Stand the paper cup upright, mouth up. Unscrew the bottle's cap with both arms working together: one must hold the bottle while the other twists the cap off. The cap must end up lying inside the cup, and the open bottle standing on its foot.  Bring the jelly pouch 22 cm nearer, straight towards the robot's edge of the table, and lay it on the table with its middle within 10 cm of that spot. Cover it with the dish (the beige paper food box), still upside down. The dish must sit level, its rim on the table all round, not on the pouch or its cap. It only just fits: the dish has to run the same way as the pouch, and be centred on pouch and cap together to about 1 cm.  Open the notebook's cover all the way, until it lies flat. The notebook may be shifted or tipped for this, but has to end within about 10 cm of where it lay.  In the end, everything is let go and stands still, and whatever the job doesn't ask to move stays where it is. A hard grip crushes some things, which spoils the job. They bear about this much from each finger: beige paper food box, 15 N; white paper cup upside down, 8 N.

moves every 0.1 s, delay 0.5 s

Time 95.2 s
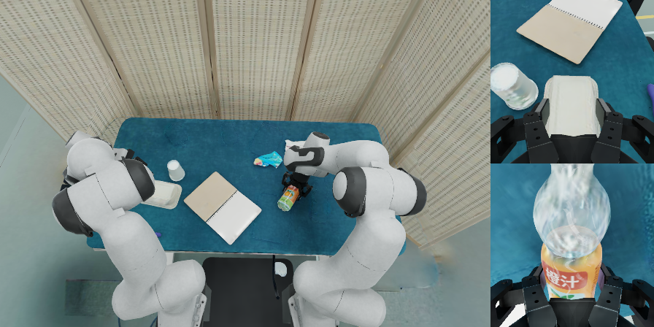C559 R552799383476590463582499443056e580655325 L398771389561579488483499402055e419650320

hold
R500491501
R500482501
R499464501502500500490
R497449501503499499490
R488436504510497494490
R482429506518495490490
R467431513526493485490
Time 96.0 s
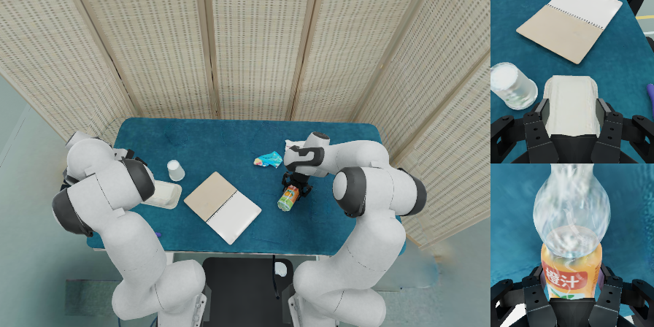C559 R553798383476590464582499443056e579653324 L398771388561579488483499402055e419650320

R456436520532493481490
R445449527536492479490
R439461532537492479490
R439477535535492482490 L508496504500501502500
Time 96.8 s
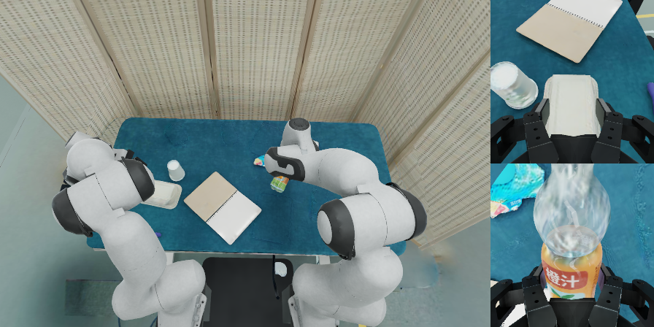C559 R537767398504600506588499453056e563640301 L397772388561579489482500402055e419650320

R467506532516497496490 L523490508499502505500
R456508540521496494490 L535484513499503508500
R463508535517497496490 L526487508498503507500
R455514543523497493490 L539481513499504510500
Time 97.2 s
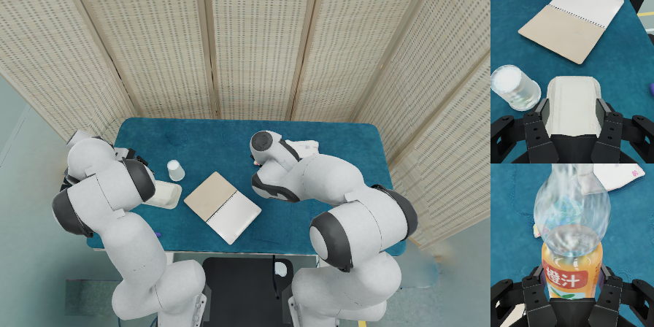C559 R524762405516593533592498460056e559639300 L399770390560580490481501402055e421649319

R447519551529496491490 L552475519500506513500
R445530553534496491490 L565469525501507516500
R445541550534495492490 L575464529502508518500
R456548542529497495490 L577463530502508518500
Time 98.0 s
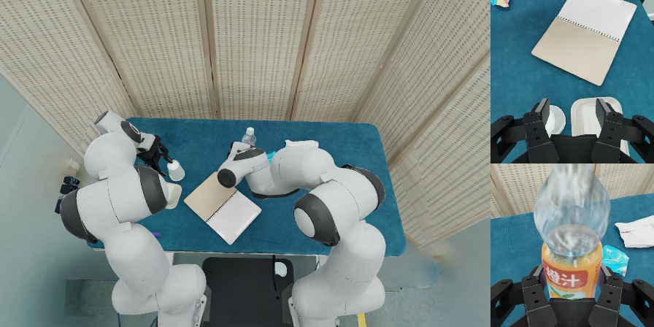C559 R500767423522560577596499473057e550650318 L425759402545588488471502404055e431643312

R498514518505502501490 L570473540505506517500
R498509515504502500490 L571477542505506517500
R498508512504502500490 L572483545506506517500
R498509509504502500490 L565497544505506516500
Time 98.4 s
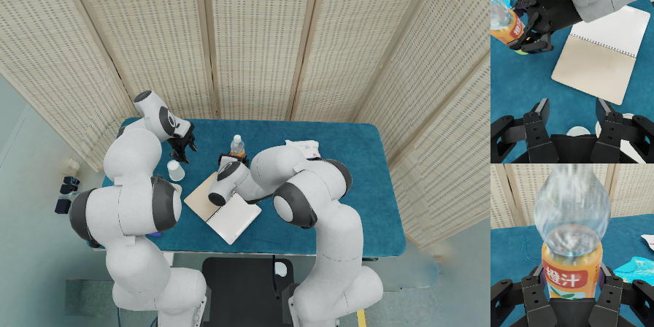C559 R492781428521546586597499477057e541661329 L450748410529595489462501407055e439641307

R500510507504502500490 L558508543505505514500
R500508507504502500490 L541514536503503511500
R500505508503503500490 L528516531502501509500
R500503509503503500490 L513511524501500506500
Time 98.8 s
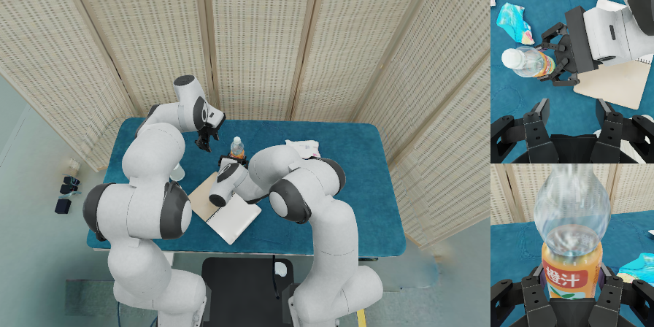C559 R492785430521546587597499477057e540665332 L470740417516599494455502411055e444641307

R500503509503503501490 L504506519501499505500
R501503509503503501490 L500502515501498504500
R501503509503502500490 L499500512501498503500
R501503508503502500490 L499500511500498503500
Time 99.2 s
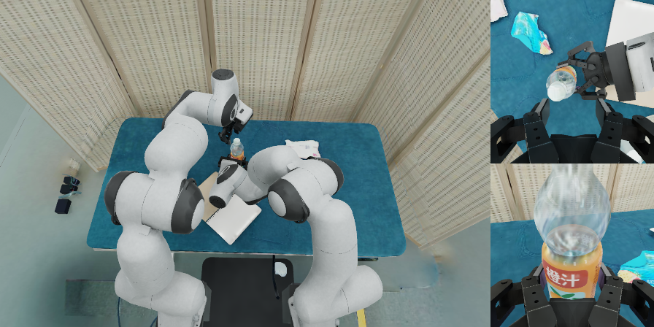C559 R492787430521545587597499477057e539666333 L490740425504600499448501415055e451645314

R500503508503502500490 L499501510500498503500
R500503508503502500490 L499502510500498503500
R500503508503502500490 L499502509500498503500
R500503508503502500490 L499502509500498503500
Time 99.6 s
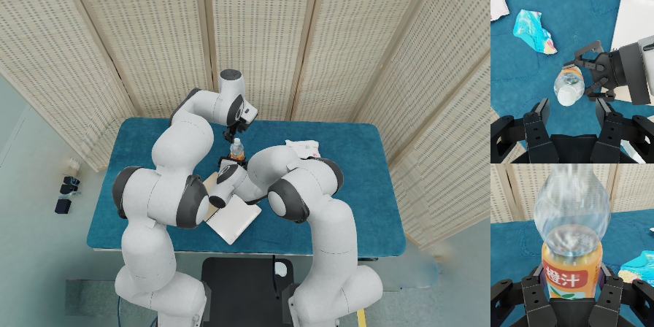C559 R492787430521545587597500477057e539666333 L491742427502600499447501415055e452647317

R500503508503502500490 L499502509500498503500
R500503508503502500490 L499502509500498503500
R500503506 L499502509500498503500
R500503504 L500502508500498503500
R500502502 L501502506
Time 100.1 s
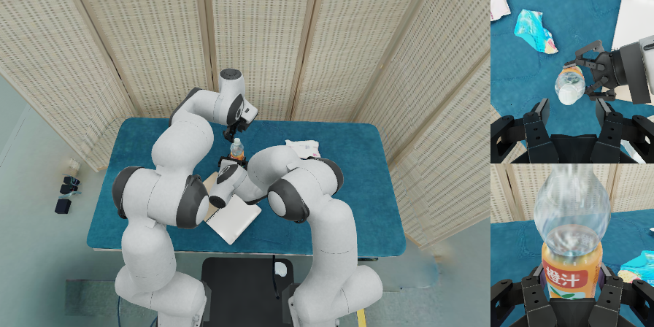C559 R492787430521545587597500477057e539667333 L491741427502600500447501415055e452647317

R500502501 L501501502
hold
hold
L501499498
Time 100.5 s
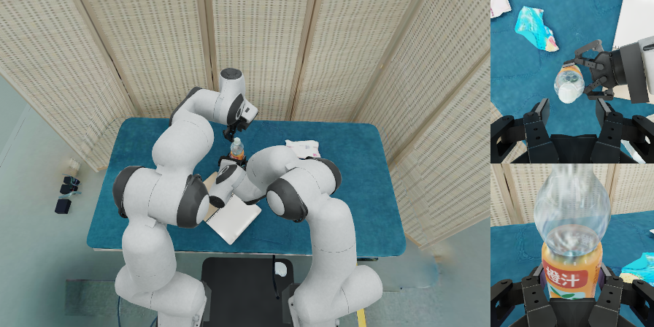C559 R492787432522543588597500475057e538668334 L490742429501600501449501414055e452647318

L501499498
L500499498
L500499498
L500499498
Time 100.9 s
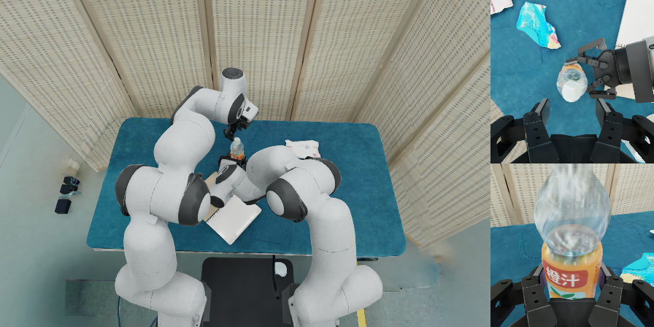C559 R492787432523542588597500475057e538668334 L491742430500600501449501414055e453648319

L500499498
L500500497
L499500497
L501507499
L502513500
L502520500
L503524502
L502523503
L502520504
L501515503
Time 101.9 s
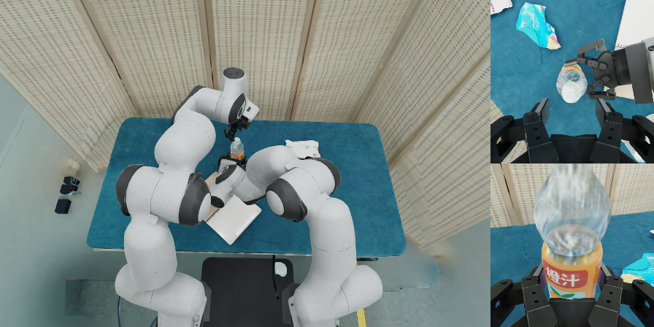C559 R492787432523542588597500475057e538668334 L491743430499600500449500414055e453649320

L501512503
L500509501
L499509499
L499507499
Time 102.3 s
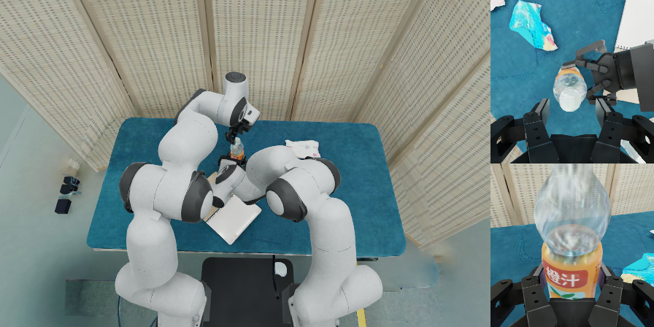C559 R492787432523542588597500475057e538668334 L492749429499600498449497414055e454650322

L499505499
L499504499
L499503499
L499503499
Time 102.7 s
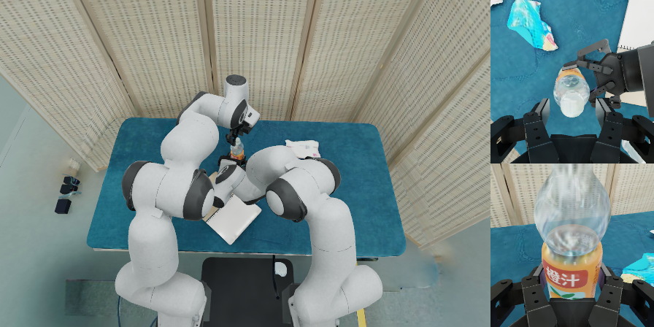C559 R492787432523542588597500475057e538668334 L492752430499600498449497414055e454651324

L499503499
L499502497
L498500497
L498498497
L498496497
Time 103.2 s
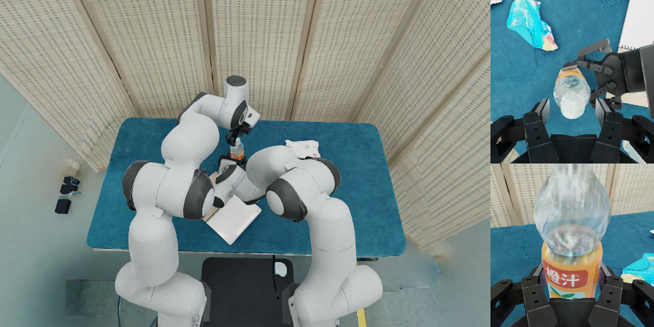C559 R492787432523542588597500475057e538668334 L492753430499600498449498414055e455651324

L499496497
L499496497
L498496497
L498496497
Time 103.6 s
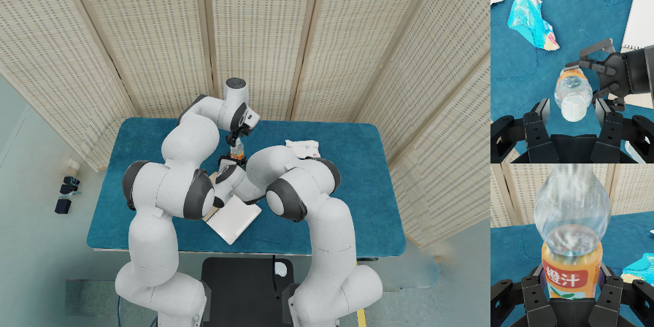C559 R492787432523542588597500475057e538668334 L492755430499600499449499414055e455651324

L499496497
L499496497
L499496497
L498496497
L498496497
L499496497
L499496497
L499497497
L499497497
L499497497
L499497498
L499497498500500500460
L499497498500500500460
L499498498500500500460
L499498498500500500460
L499498498500500500467
L499498498500500500471
L499498498500500500471
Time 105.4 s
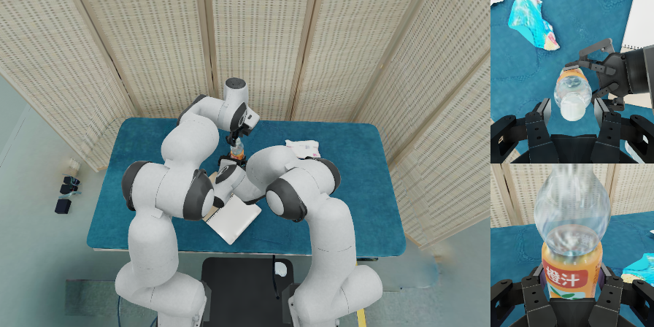C559 R492787432523542588597500475057e538668334 L492754430499600500449500414042e454651323

L499498498500500500471
L499498498
L499499498
L499499498
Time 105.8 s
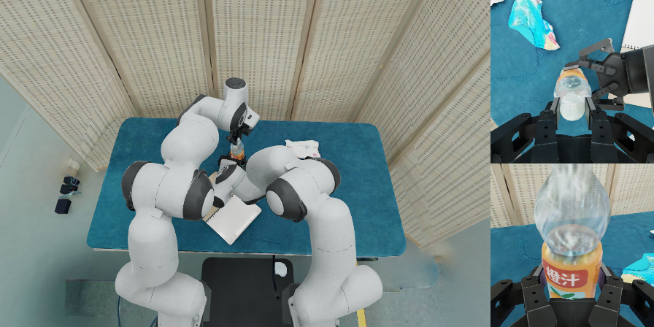C559 R492787432523542588597500475057e538668334 L492754430499600500449500414029e454651323

L499499498
L500499498499496500490
L500499498499491500490
L500499499499482500490
L500498499499474500490
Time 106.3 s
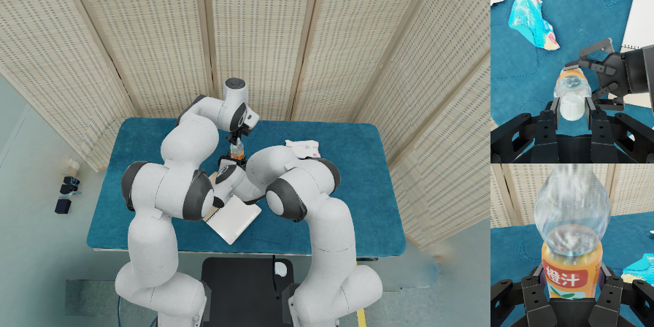C559 R492787432523542588597500475057e538668334 L492754430499600500449500414029e454651323

L500498499499463499490
R502501499 L501498499499455499490
R502501500 L501498499499449499490
R502501500 L501498498499446499490
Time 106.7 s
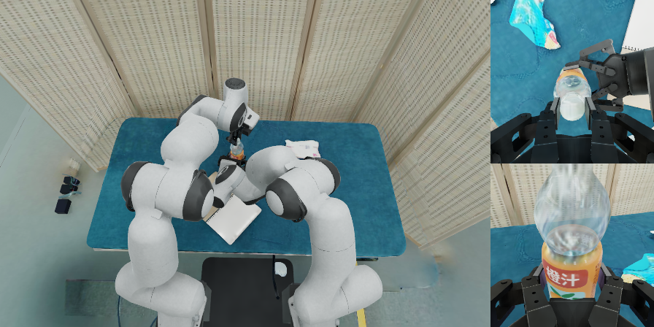C559 R492787432523542588597500475057e538668334 L491754430499600500455500410029e455651323

R502501500 L501498498499445498490
R502501500 L501498498499444498490
R502501500 L501498498499444498490
R502501500 L502499498499444498490
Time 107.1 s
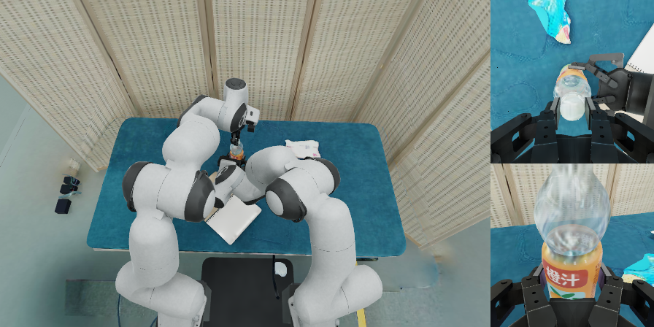C559 R491787432522542588597500475057e538668334 L491754430498600500495500400029e456651322

R503501500 L502499497499444498490
R503501500 L502500497499444498490
R503501500 L502502497498444498490
R503501500 L502503497498444498490
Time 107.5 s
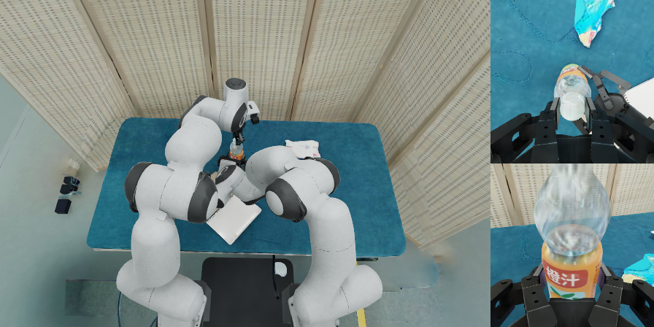C559 R491787432522542588597500475057e538668334 L491754430499600501550501413029e457651322

R503501500 L502503497498444498490
R503501500 L503504497498443498490
R503501500 L503504497498443498490
R502501500 L503504497498444499490
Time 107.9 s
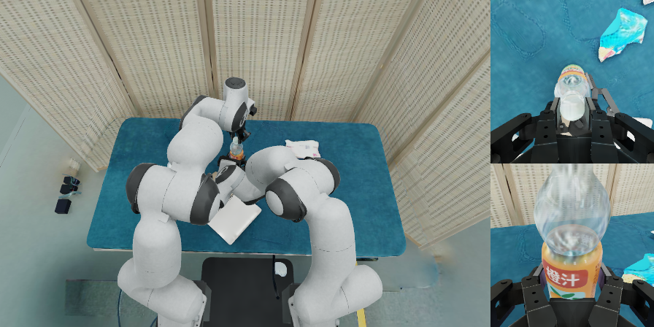C559 R491787432522542588597500475057e538668334 L491752430499600501589501455029e458650321

R503501500 L504504497498444499490
R502501500 L504504497498444498490
R503501500 L504504497498446498490
R502501500 L504504497497448498490
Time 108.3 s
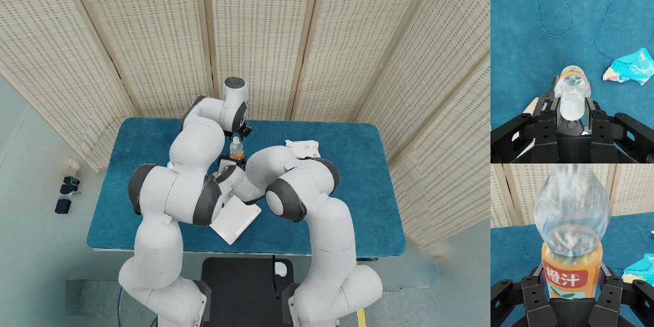C559 R491787432522542588597500475057e538668334 L490752430499600502599500512029e460650320

R502501500 L504504497497455498490
R502501500 L505505497497461498490
R502501500 L505502497497472499490
R502501500 L505500498497481499490
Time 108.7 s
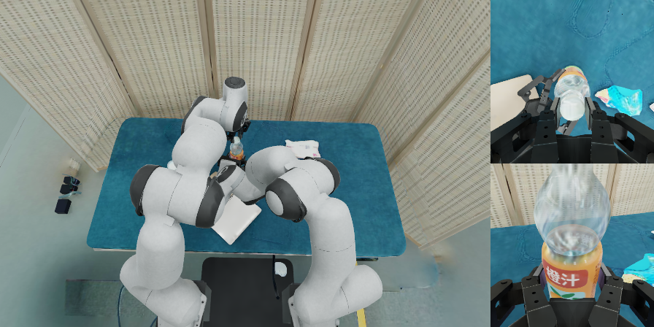C559 R491787432522542588597500475057e538668334 L490751430499600502577499564029e461650319

R502501500 L505495498497489499490
R502501500 L505491498497494499490
R502501500 L505492498497497499490
R502501500 L505494499497499499490
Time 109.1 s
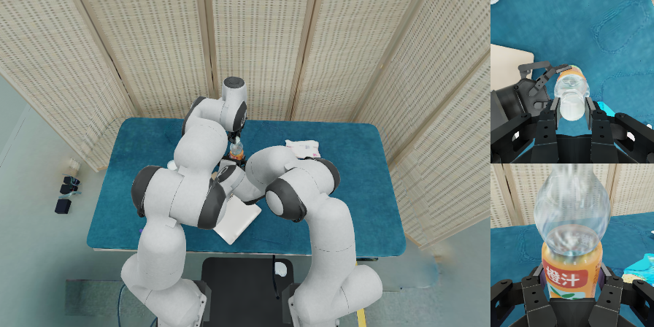C559 R491787432522542588597500475057e538668334 L490751430500600503544498590029e462650318

R502501500 L505497500497499499490
R502501500 L505499500497500499490
R502501500 L505501500497500499490
R502501500 L505501500497500499490
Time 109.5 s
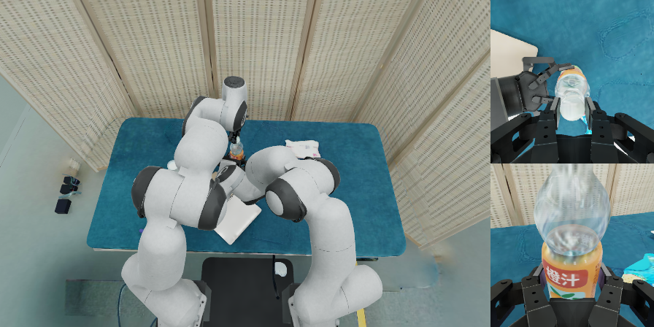C559 R491787432522542588597500475057e538668334 L490749429500600503536498593029e462649318

R502501499 L505501500497500499490
R502501499 L505501500497500499490
R502501499 L505501500497500499490
R502501499 L505500501
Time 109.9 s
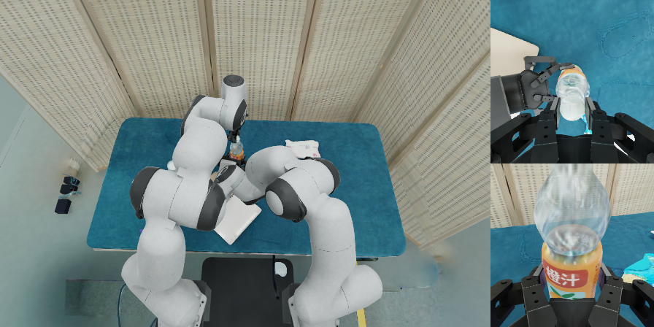C559 R491787432522542588597500475057e538668334 L490748429500600503536497593029e462649317

R502501499 L504500503
R502501499 L503501504
R502501499 L502503504
R502501499 L502503504
R502501499 L502503504
R502501499 L501503504
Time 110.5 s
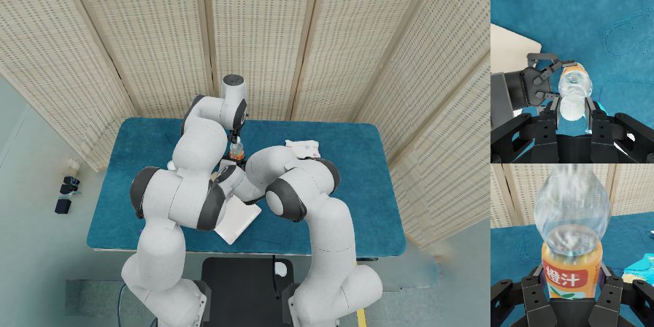C559 R491787432522542588597500475057e538668334 L491748428501600501535499594029e462649317

R502501499 L501503504
R502501499 L501503504
R502501499 L501503503
R502501499 L501502503
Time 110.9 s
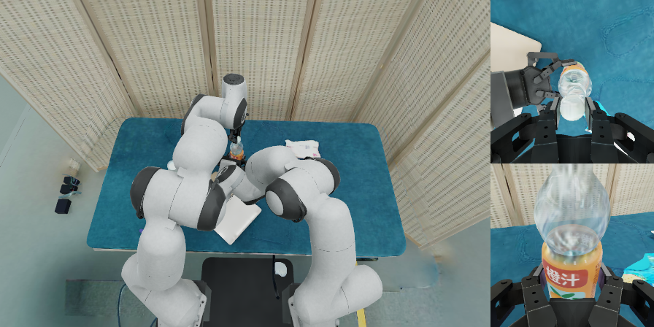C559 R491787432522542588597500475057e538668334 L491748428501600500535499594029e462649317

R502501499 L501502503
R502501499 L500502503
R502501499 L500501502
R502501499 L500501502
R502501499 L500501502
R502501499498500500528 L500501502
R502501499498500500528 L500502502
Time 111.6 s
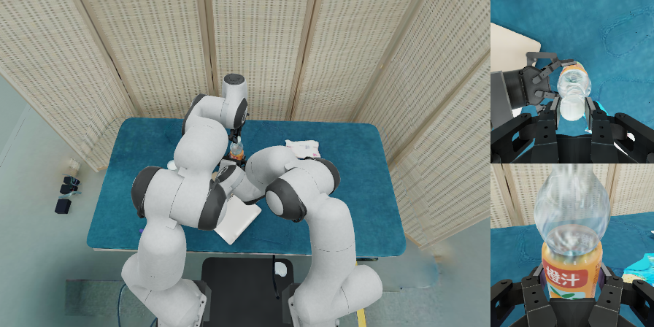C559 R491787432522542588597501475057e538669334 L491748429501600500535499594029e462650318

R502501499498500500528 L500502502
R501500500499500500522 L500502502
R499495501499500501514 L500501502
R498491502500500501505
R498490502
R498490502
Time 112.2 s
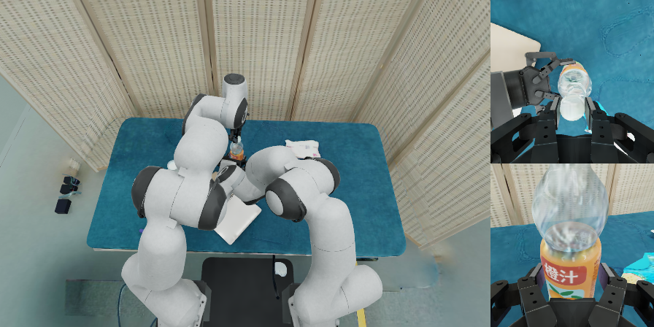C559 R492788432523542588597500475067e538669335 L491748429501600500535499594029e462650318

R498490502
R498490502
R498491502
R499491501
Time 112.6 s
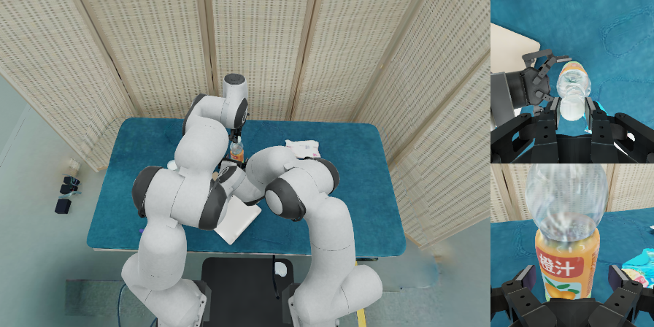C559 R492790432523543587597500475085e538669335 L492748429501600500535499594029e463650318

R500492500
R499490491 L499490500
R497487483 L499481500
R494480470 L486466498
R492473458 L473455494
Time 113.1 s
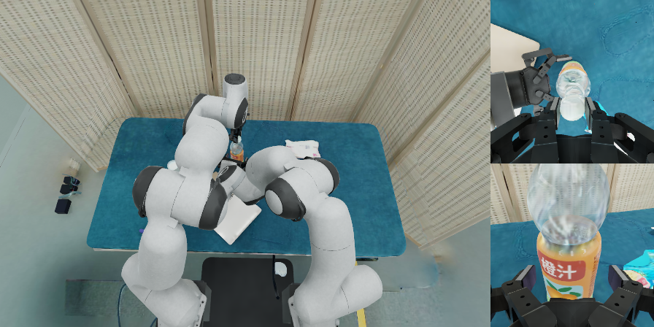C559 R492789432523543588597500475085e538669335 L492748429501600500536500593029e463650318

R492457451 L446458488
R494442448 L424464483
R483431452501498498500 L409474478
R472427455499496497500 L405482472
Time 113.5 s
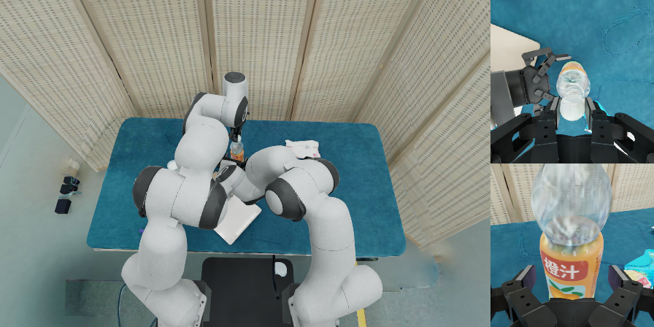C559 R491789431522544587597501475085e538668334 L491745430501600500536500593029e462649318

R454438460495493497500 L407486468
R441453464492491497500 L411486467
R431470468490490498500 L414486467
R425483474489489498500 L415486468
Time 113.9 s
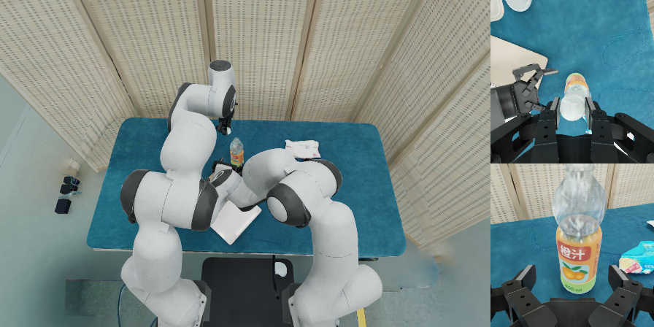C559 R484779419521546586597504475085e538661327 L474734430501600500535499594029e456646314

R420492479488489498500 L416486469
R417499483488490498500 L416487470
R415509489487490497500 L416487471
R413516494487490497500 L416487473
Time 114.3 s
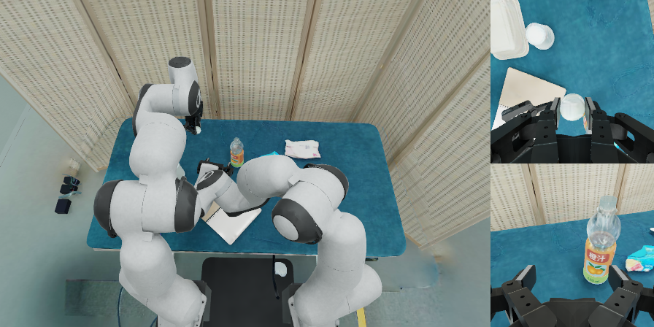C559 R467764409515551585598503481085e537653318 L444729426501600500534500594029e446642309

R423524503488490497500 L423488475
R432530510488491497500 L430488479
R450528513491493497500 L449490485
R463524513493494498500 L465493491
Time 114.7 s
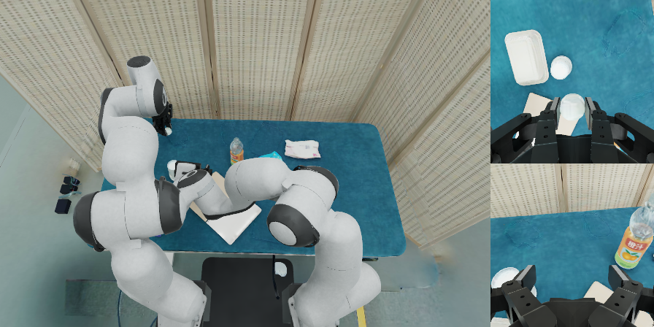C559 R444760402506560580600503491085e532657318 L416724420501600500534499594029e439640305

R476515508495496498500 L484498496
R484507504497497498500 L495501500
R490501500498497498500 L501504501
R492498497499497498500 L502504501
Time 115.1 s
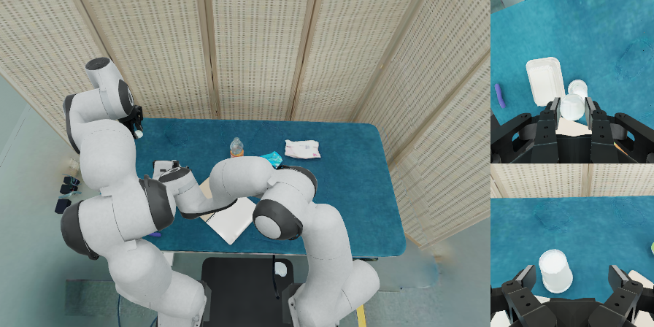C559 R424765403500568573600502498085e524666324 L391720414501600501535499594029e435640303

R494498496499498498500 L502504500
R495499496499498498500 L502503500
R496499496499498498500 L502502499
R496499496499498497500 L502502499
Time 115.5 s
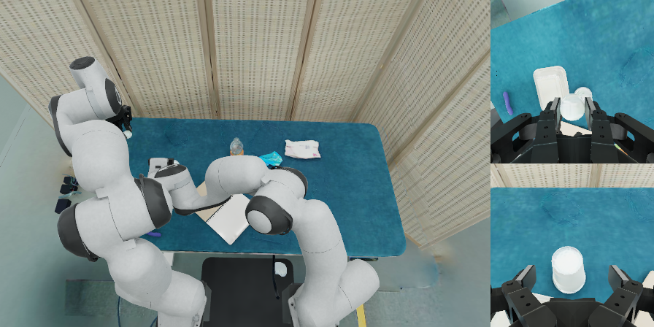C559 R420770406499570571600502500085e521673328 L387719413501600501535499594029e434640303

R496500496499498497500 L502502499
R496500496499498497500 L502502499
R497500497499498497500 L502502499
R497500497499498497500 L502502499
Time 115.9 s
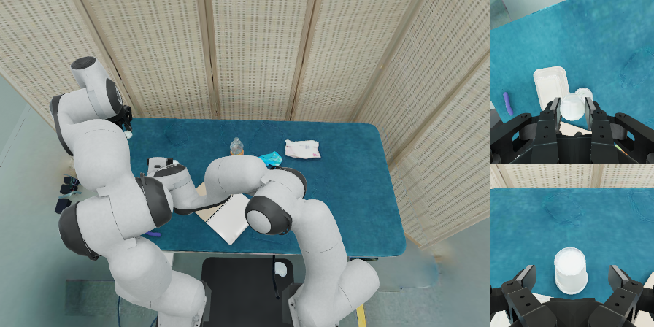C559 R419769406498570571600502500085e521673328 L387719413501600500536499593029e434640304

R497500497499498497500 L502502500
R497500497499498497500 L502502500
R497500497499498498500
R497500497
R498500498
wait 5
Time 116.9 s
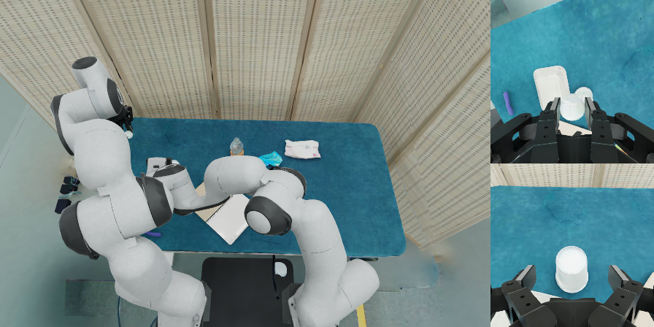C559 R418769405498571571600501501085e521673328 L387720414501600500536500593029e434640304

hold
hold
hold
hold
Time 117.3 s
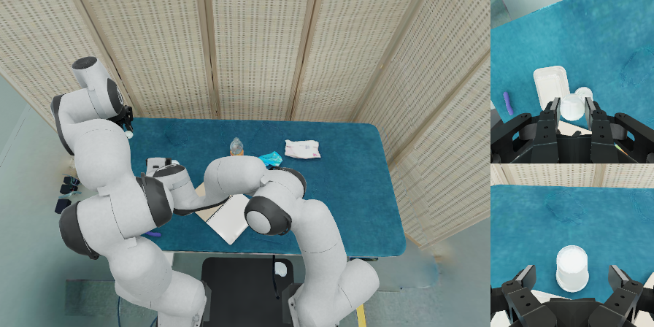C559 R418769405498571571600501502085e521674328 L387720414501600500536500593029e434640304

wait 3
R500506506
R499512513
R499518519
R498522524
R498522524
R495520523
R494515519
R492510516502498501500
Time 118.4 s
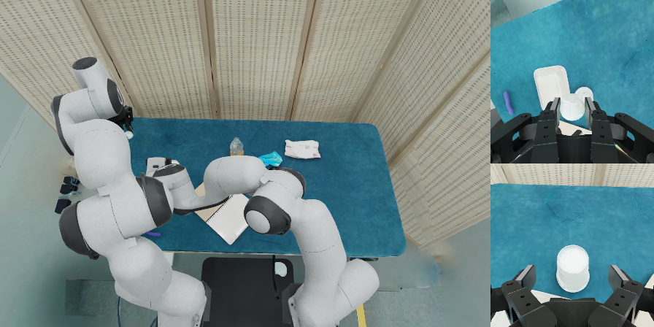C559 R418771407499571570600501502085e520676329 L387720413501600500536500593029e434640304

R492507514502497501500
R492505512503497501500
R494505511503497501500
R495506510503497501500
